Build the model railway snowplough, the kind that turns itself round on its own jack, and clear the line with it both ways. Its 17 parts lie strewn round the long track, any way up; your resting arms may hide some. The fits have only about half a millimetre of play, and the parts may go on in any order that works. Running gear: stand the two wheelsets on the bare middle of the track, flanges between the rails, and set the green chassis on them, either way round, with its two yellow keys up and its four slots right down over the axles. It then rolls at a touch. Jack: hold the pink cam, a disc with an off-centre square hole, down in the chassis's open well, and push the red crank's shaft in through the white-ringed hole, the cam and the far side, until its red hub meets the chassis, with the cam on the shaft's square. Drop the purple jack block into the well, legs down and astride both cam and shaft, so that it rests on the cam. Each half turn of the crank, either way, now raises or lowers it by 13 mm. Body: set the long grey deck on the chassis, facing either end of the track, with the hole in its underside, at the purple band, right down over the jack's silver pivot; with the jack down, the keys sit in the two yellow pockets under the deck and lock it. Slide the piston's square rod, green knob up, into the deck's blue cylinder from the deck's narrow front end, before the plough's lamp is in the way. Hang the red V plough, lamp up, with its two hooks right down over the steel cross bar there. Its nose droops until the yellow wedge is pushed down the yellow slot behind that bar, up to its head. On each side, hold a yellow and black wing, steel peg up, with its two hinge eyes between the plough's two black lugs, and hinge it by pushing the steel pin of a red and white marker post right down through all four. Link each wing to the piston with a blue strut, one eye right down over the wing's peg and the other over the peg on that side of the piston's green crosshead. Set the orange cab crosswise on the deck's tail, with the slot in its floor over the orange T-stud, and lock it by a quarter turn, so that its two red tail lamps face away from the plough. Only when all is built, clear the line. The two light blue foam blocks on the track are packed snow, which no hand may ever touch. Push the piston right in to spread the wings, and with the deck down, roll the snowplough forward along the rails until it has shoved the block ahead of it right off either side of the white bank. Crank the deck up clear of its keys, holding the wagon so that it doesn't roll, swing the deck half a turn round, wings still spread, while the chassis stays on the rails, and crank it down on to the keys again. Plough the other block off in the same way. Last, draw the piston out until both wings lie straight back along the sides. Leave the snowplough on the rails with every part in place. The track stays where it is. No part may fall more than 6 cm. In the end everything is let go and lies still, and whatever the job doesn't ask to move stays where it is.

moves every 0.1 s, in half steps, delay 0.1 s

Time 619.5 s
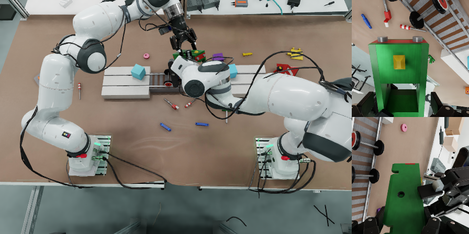C569 R513714408500561579480423560062e601625295 L513716414537561430571530564087e408660375

L502510496
L504502500
L504498502
L504496504
L504498504
L504498504
L504498504
L504498504
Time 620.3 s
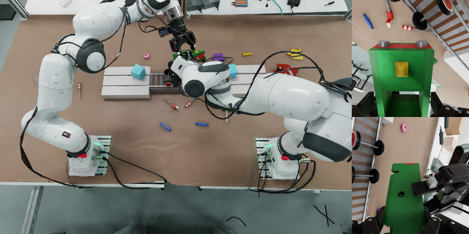C569 R513714408500561579480423560062e601625295 L513718413536560429571531563087e408660375

L504500504
hold
L502504502
L502504500
hold
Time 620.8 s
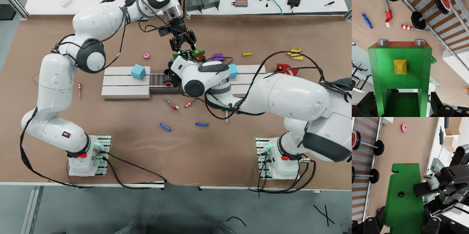C569 R513714408500561579480423560062e601625295 L513717413537560429571530563087e408660375

hold
hold
hold
hold
L496498498500500502460
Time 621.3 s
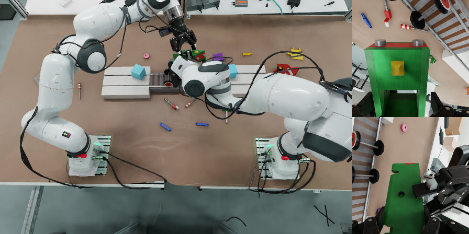C569 R513714408500561579480423560062e601625295 L514718413537560429571530563087e408661375

L496500498500500502460
L496500498500500502460
L498502500500500502460
L498502500500500502460
L498500500500500502460
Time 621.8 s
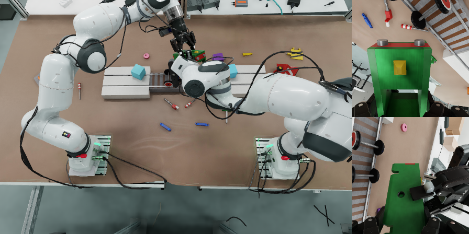C569 R513714408500561579480423560062e601625295 L513718413537560429572531563071e408661375

L498502500
L498502500
L498502500
L498500500
L498500500
L500502500
L500502500
hold
R500500500500500500514
R500500500500500500512
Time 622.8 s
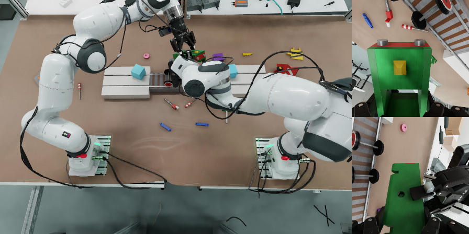C569 R513714408500561579480423560062e601625295 L513717413537560429571531563071e408661376

R500500500500500500512
R502504500498500498506
R508508500 L506492502
R508508500 L508488500
R508508500 L508490500
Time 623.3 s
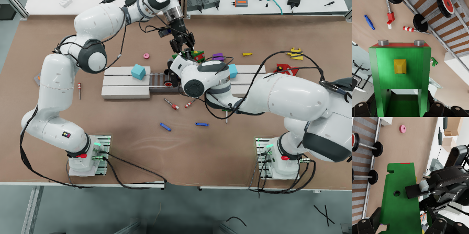C569 R512713408500561579480422560074e601625295 L512719413535560428571533562071e408662376

R508508500 L508490500
R508508498 L506490500
R506508498 L506490500
R504508496 L504490498
R504508496 L502492498
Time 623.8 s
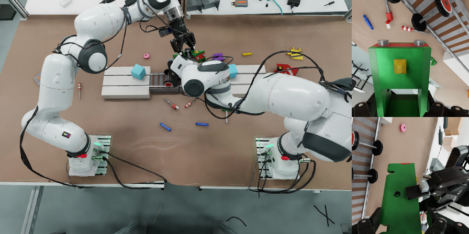C569 R513713408500561579480422560074e601625295 L513719413536560429571532563071e409662376

R502508496 L498492498
R502508496 L498494498
R502508496 L496494498
R502508496 L496494498
R502508496 L496494498
R502508496 L496494498
R502506496 L496494498
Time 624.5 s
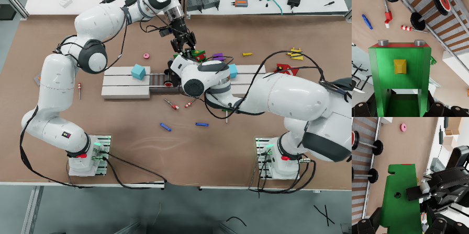C569 R513714408501561579480423560074e601625295 L514718413536560429571531563071e409662376

R502506496 L496496498
R502504498 L494498498
R502504498 L494500498
L494500498
L496500498
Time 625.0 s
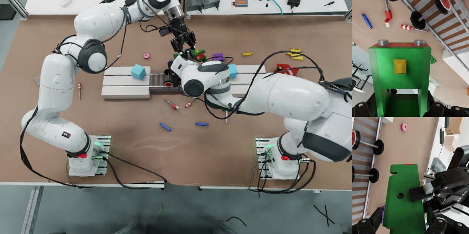C569 R513714408501561579480423560074e601625295 L513718413537560429571531563071e409661375

hold
hold
hold
hold
hold
hold
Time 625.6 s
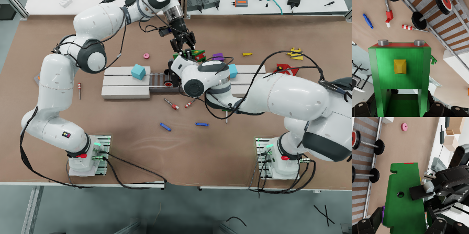C569 R513714408501562579480423561074e601625295 L513718413536560429571531563071e408661375

hold
hold
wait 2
R500478472
R499458446
R513438418496502504500
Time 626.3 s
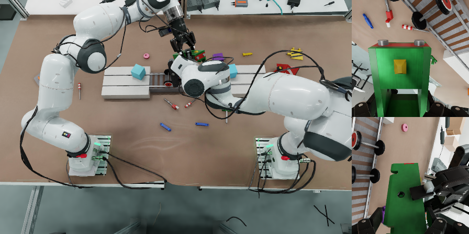C569 R513713407501562579480423561074e603624295 L513718413536560429571531563071e408661375

R513450428496502504500
R527446420490502508500
R562478455480508518500
R598496483470512528500
R622514517466516534500 L494510502518516488490
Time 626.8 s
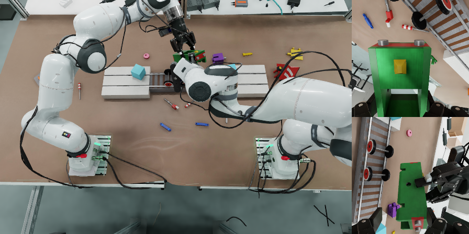C569 R517706393499569573485428568074e616621291 L513718413536560429571531563071e408661375

R632520537466518538500 L488520502534534478490
R632520541468520538500 L480534504554556469490
R630518537470522538500 L472542506568570465490
R626514533470522538500 L470546506574582465490
R624514531468524536500 L468546504574590467490
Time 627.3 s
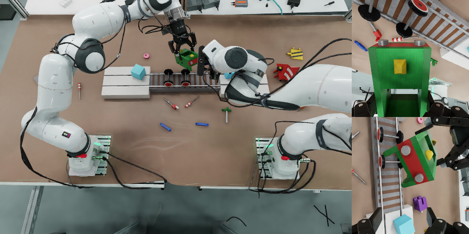C569 R540715400492586550508451587074e628618293 L511722414530570435590503544071e408658374

R622512531466524534500 L466546502572598471490
R620514531466524532500 L466546504568602475490
R612512531466524530500 L464546508564606481490
R606512527466524526500 L462546512560610485490
R590510523468522522500 L462544514556612489490
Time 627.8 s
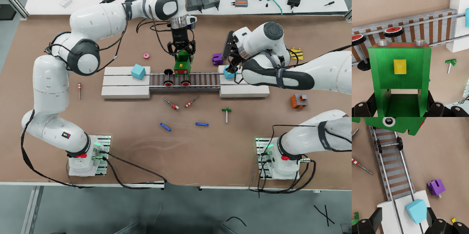C569 R565723408481594528529478593074e638617298 L506730413512588455595476479071e408650367

R574508521470518520500 L464542516552616492490
R554504519476514516500 L464542516546618498490
R538500520480512514500 L464540518542620504490
R516492520488508510500 L466540520536616510490
R500486518496504506500 L468540522532614514490
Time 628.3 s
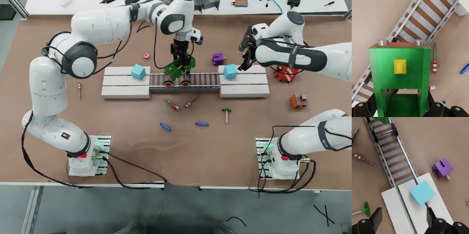C569 R580728410474596512540499592074e641617301 L499740414492597478553485417071e409645363

R492482516 L474546522526596514490
R488478512 L478550524522582514490
R490478512 L486552522518554510490
R490478512 L492552524514532506490
R492480510 L498534526512518504490
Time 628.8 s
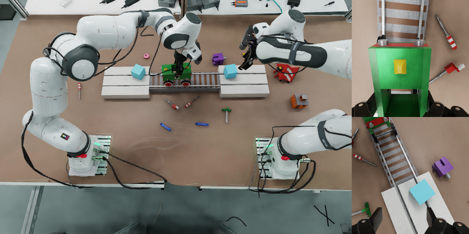C569 R580728411473596511540500591074e641617303 L495750413478597494507496400071e411645361

R496486506 L502518530510512502490
R500492502 L504504532510510502490
L506498534510510500490
L506496534512510500490
L506496532512510500490
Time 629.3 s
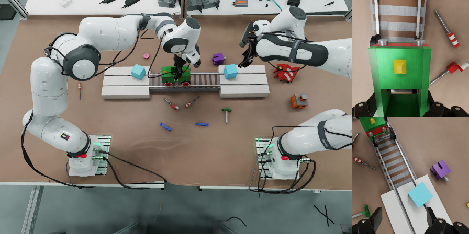C569 R579726412472595512541500591074e641617303 L494754413478597495504496400071e411646361

L506496526510508502490
L504496516506504502490
L506496508
L506496504
L504498502
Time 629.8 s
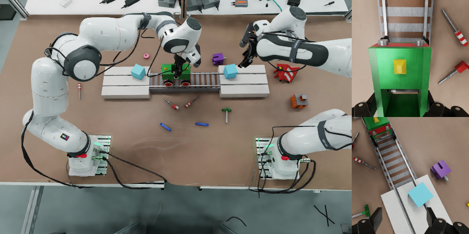C569 R579726412472595512541501591074e641617303 L495753416477597501500501400071e412646361

hold
hold
L496502500
L498502498
hold
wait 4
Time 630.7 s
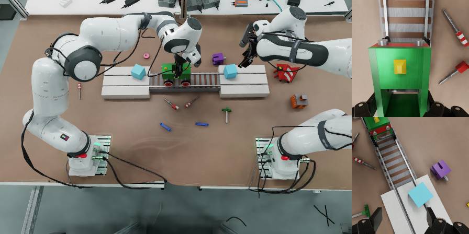C569 R579726412472595512541501591074e641617303 L495753417477597501500501400071e412646361

hold
L502502498
L502504498
L500504498
L500504498
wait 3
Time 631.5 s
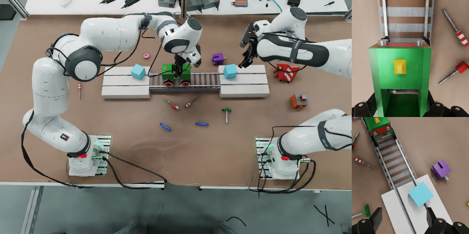C569 R579726412472595512541501591074e641617303 L495754417477597501500501400071e412646361

hold
L502502498500500496490
L502504498500500494490
L502504498500500494490
L500504498
L498504498
L496504496
L496504496
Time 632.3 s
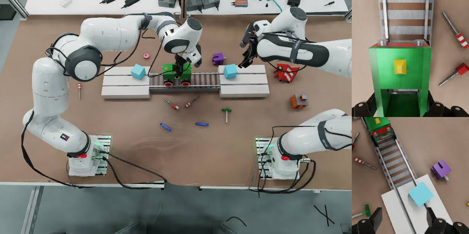C569 R579726412472595512541501591074e641617303 L496754417478598501500501400071e412646361

L494502496
L496498498
L496494498
L498492498
L498492498
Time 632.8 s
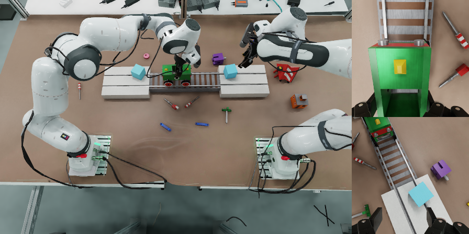C569 R579726412472595512541501591074e641617303 L495755417479598500500500400071e411646362

L498492498
L498494498
hold
hold
hold
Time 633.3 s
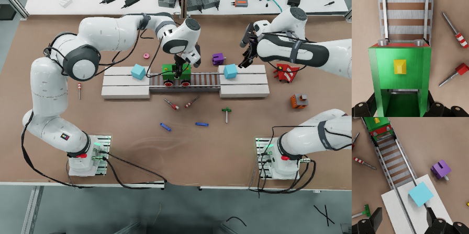C569 R579726412472595512541501591074e641617303 L495754417479598501500501400071e411645361

hold
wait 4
L500502502500500502490
L500504504500500506490
L502510504
L502516502
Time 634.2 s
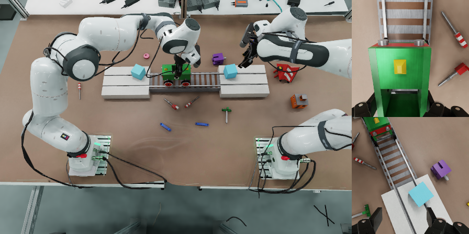C569 R579726412472595512541501591074e641617303 L495754416479598500500501400071e411645361

L506516504
L508522502
L508526502
L510526504
L510528504
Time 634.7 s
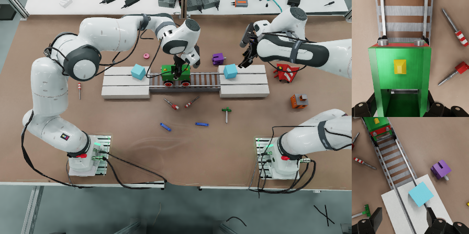C569 R579726412472595512541501591074e641617303 L494756416478598500501500400071e411646361

L512530504
L514530504
L516528504
L516526504
L516526504
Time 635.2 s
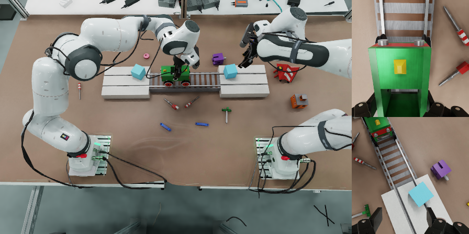C569 R579726412472595512541501591074e641617303 L493758416478597499501499400071e412647362

L516524502
L516526502
L516526502
L516526504
L516526504
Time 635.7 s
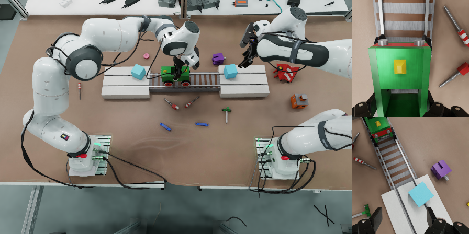C569 R579726412472595512541501591074e641617303 L493759416478597499501499400071e412647362

L516530504
L516534504
L516532504
L514532504
L514532504
